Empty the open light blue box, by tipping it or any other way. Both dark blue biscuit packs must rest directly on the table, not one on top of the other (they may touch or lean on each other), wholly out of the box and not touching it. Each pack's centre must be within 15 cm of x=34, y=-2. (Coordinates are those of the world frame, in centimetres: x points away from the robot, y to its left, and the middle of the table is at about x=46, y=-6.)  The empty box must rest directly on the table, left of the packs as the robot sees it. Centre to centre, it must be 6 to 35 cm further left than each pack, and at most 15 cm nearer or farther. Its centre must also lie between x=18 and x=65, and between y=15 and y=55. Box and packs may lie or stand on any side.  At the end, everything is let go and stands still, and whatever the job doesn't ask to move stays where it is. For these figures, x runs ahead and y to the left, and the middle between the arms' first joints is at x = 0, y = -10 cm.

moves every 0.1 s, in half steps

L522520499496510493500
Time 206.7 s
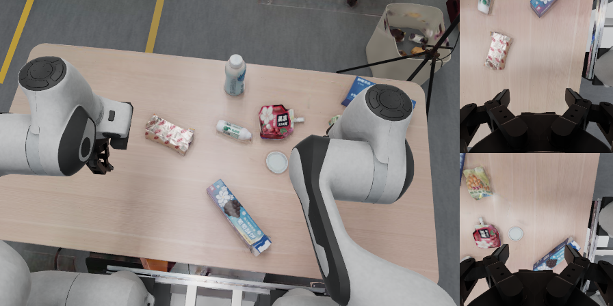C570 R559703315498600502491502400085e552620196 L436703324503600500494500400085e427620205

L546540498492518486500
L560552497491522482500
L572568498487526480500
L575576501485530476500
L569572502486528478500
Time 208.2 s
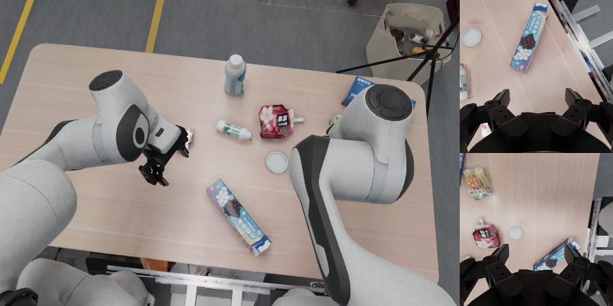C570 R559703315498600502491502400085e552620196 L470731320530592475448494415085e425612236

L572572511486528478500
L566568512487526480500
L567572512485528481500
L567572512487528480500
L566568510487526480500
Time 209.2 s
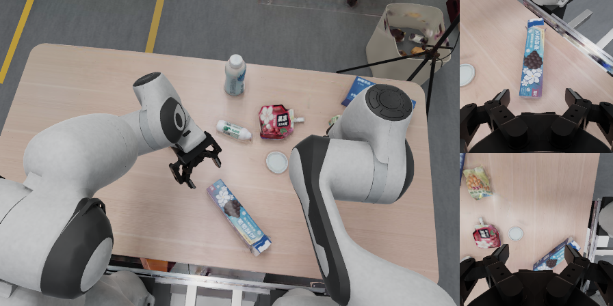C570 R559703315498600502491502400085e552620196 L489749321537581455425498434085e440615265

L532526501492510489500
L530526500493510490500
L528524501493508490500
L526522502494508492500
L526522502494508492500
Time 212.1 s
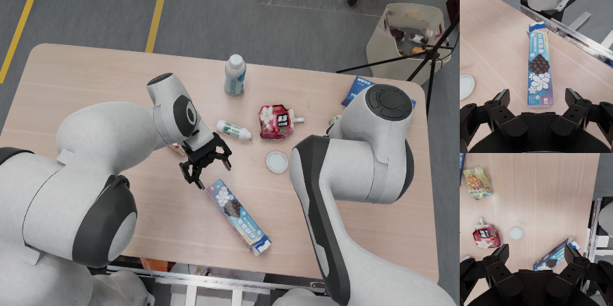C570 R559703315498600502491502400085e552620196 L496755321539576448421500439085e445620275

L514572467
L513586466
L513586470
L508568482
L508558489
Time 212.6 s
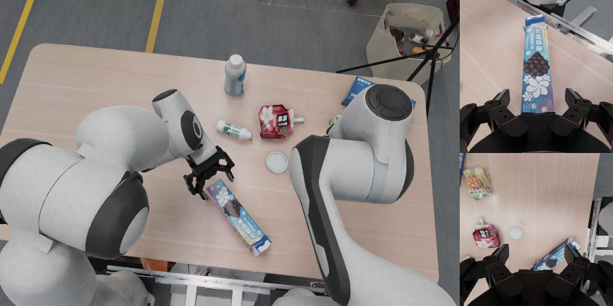C570 R559703315498600502491502400085e552620196 L498764315540576448421500439085e448622278

L507548492
L508544494
L508542494
L505542493
L505542493
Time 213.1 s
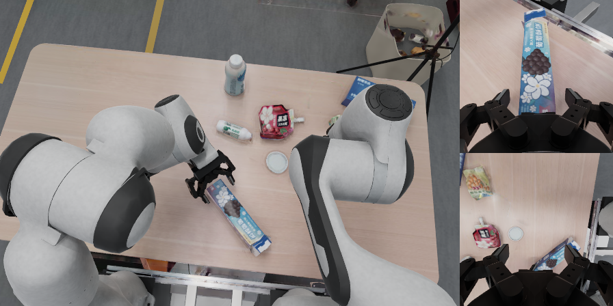C570 R559703315498600502491502400085e552620196 L498769314540576448421500439085e450624280

L504542491
L504542491
L505536493
L504530495
L503524496
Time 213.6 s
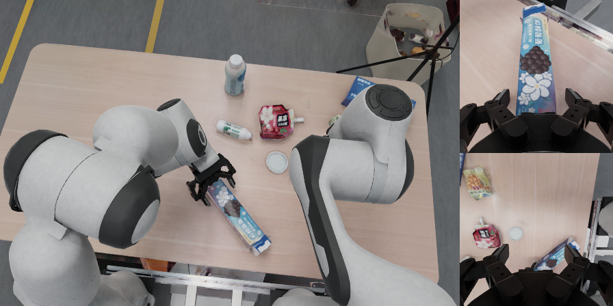C570 R559703315498600502491502400085e552620196 L499772313540576448421499439085e452625282

L502522499
L502520499
L502518499
L501514497
L500508500
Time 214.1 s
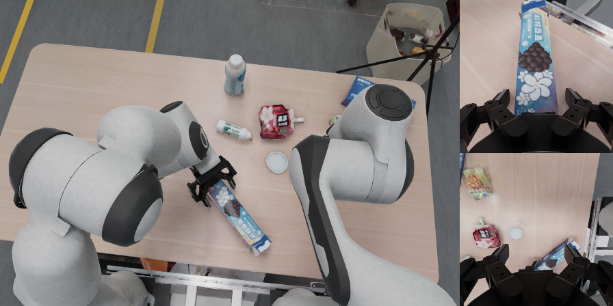C570 R559703315498600502491502400085e552620196 L499774312539577449420499439085e453626283

hold
L502498504
L502496504
L502496504
L502496504
L502496504
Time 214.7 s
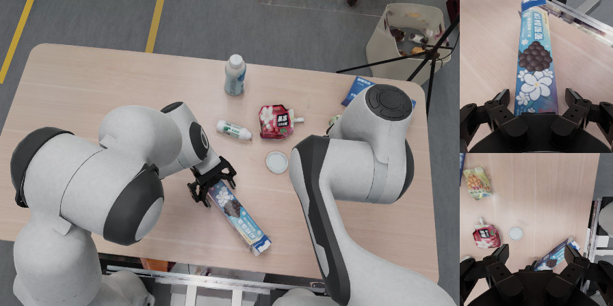C570 R559703315498600502491502400085e552620196 L499775312538577449420499439085e453627283

hold
hold
hold
hold
L499498498500498500460
L499498498500498500460
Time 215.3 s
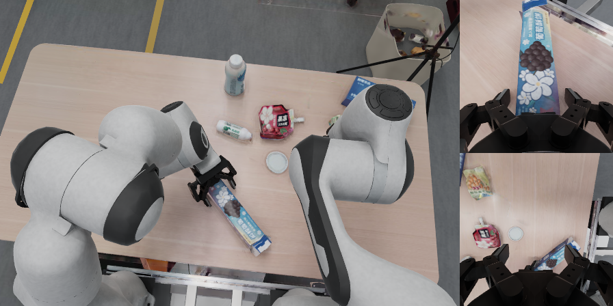C570 R559703315498600502491502400085e552620196 L499774313539577449420500439084e453627283

L499498498500498500460
L497498499500500500460
L496498497500500500460
L496498497500500500460
L496498497500500500460
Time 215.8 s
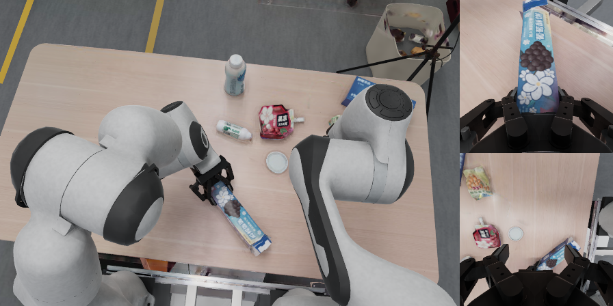C570 R559703315498600502491502400085e552620196 L499774313539577449421500439052e453627283

hold
hold
hold
hold
hold
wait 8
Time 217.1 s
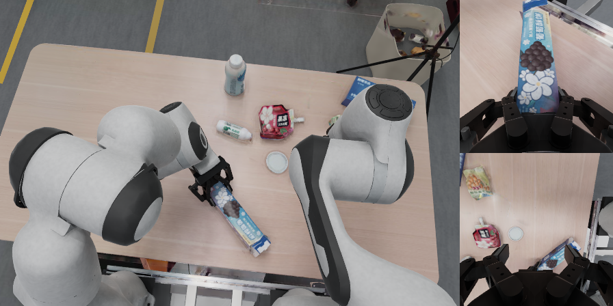C570 R559703315498600502491502400085e552620196 L499774312539577449421499439052e452626282

L491454505504496503490
L481410508506494503490
L456398515508486507490
L432400521510478510490
L415414519511474512490
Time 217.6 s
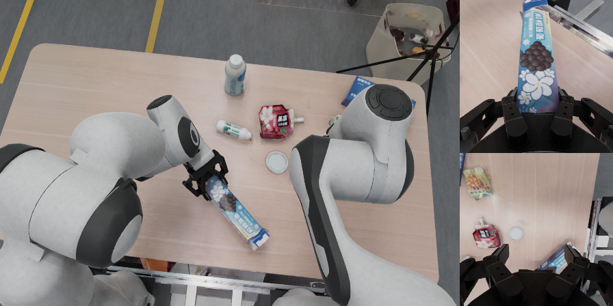C570 R559703315498600502491502400085e552620196 L496765315540579454424501435052e447620275

L429444511506480511490
L427464512506478511490
L424480518504476512490
L414486526504474512490
L428490523503478510490
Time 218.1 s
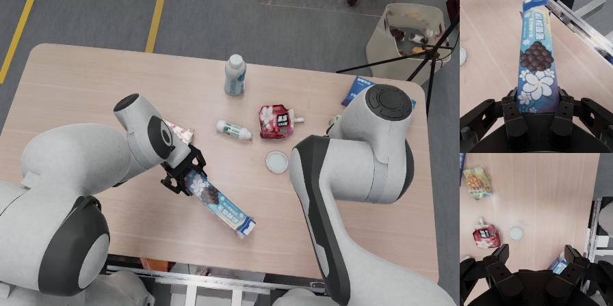C570 R559703315498600502491502400085e552620196 L480758318544583465435502424052e437615264

L426488526502476508490
L422486528502476508490
L412484531501472511490
L430486526500478509490
L428484527502476508490
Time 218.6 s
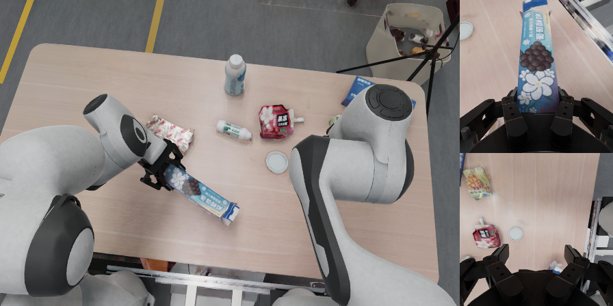C570 R559703315498600502491502400085e552620196 L466757322546584472447501415052e433614262

L424486527502474508490
L412486531500470509490
L427486525499476507490
L424484527500476509490
L422484528500474509490
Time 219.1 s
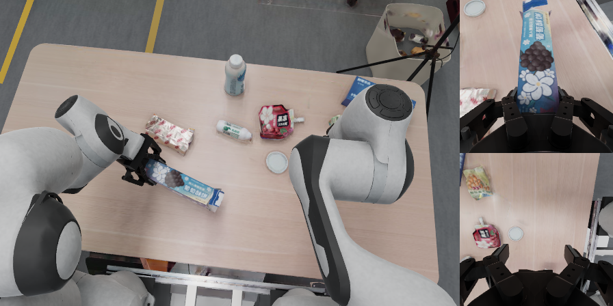C570 R559703315498600502491502400085e552620196 L453756326547586479459501409052e429613260

L413482533501470511490
L430484526500476509490
L427478528503474514490
L423472530504470520490
L432472530502472521490
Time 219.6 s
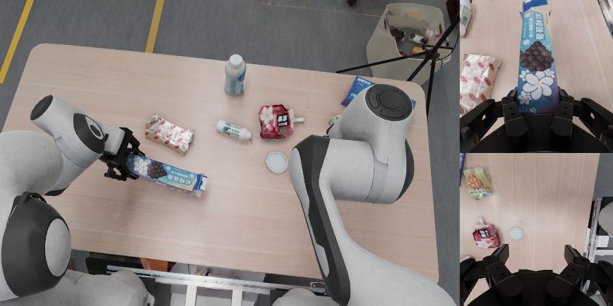C570 R559703315498600502491502400085e552620196 L438755331543590489476500403052e427613257

L443460526504474529490
L458452523505476536490
L481442519508480545490
L501434515510484549490
L522430511511488551490
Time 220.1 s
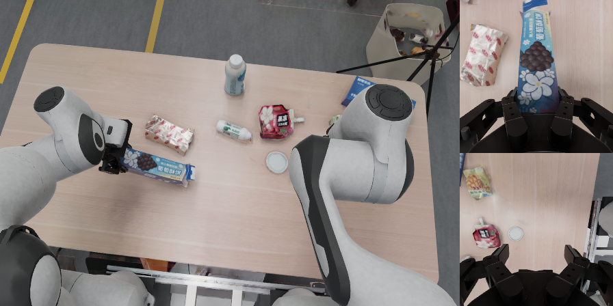C570 R559703315498600502491502400085e552620196 L431749334523597494486497401052e426612247

L532430508511490551490
L540434503511492551490
L546438500510494552490
L538450500507494544490
L527462504505496534490
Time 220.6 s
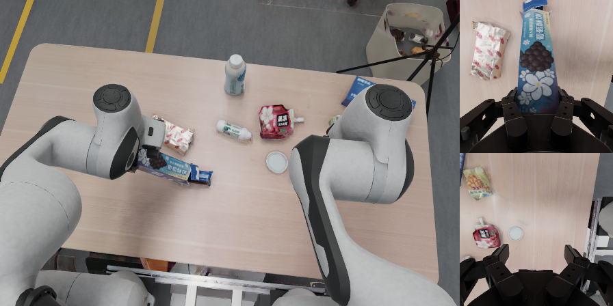C570 R559703315498600502491502400085e552620196 L441738332490599500489499401052e431612234

L515470510504496525490
L505474513503496519490
L504476516502496517490
L507476517502496517490
L511474517503496519490
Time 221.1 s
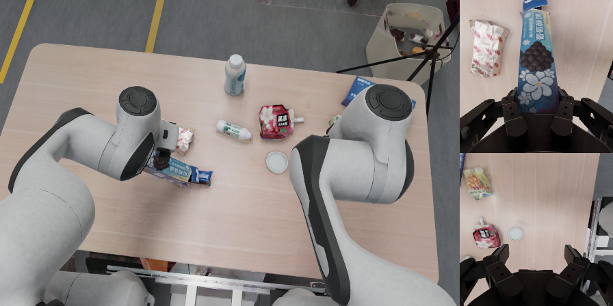C570 R559703315498600502491502400085e552620196 L444736331480598501489498401052e433612233

L509476518503496514490
L506480520503496510490
L501482520504496507490
L497484520503496505490
L497486520503496505490
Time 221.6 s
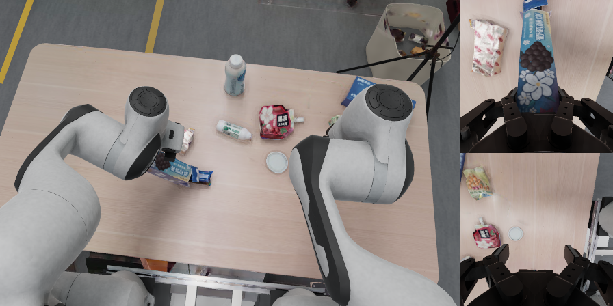C570 R559703315498600502491502400085e552620196 L445735331476597501490498401052e434612232

L499486519503496505490
L500488516
L502494512
L504500507
L504504503
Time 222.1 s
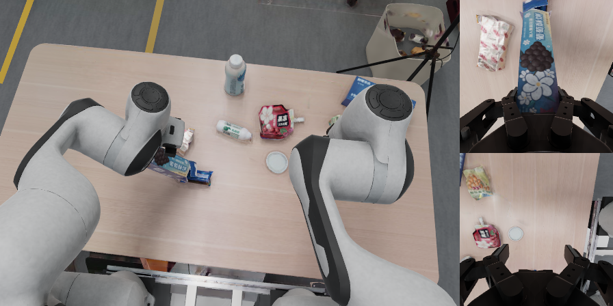C570 R559703315498600502491502400085e552620196 L445732334474597502492500400052e434612233

L503508501
L503508501
L501508502
L501506502
L501504502
hold
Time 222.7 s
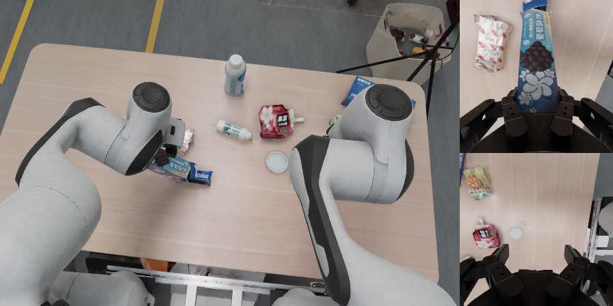C570 R559703315498600502491502400085e552620196 L445733333474597501492499400052e434612234

hold
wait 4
L481488503501502497490
L462476505
L443462503
L428450500
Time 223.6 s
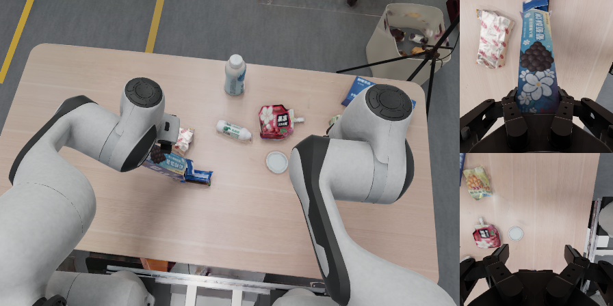C570 R559703315498600502491502400085e552620196 L441732335475597501493499400052e433612233

L448444467501504511490
L472440435502504521490
L512450412505506527490
L539462400507504526490
L552476393509504525490
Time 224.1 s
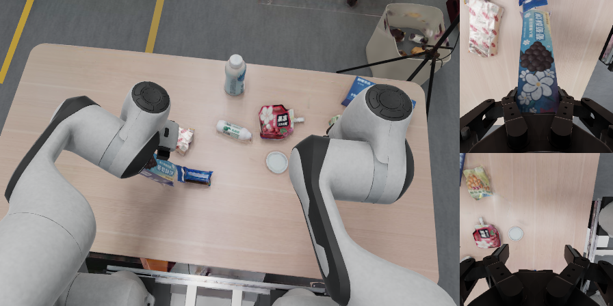C570 R559703315498600502491502400085e552620196 L440725328464593501492497400052e434614224

L534486416507502517490
L539490425507502517490
L546494430505500518490
L562494428503498523490
L576498434503500528490
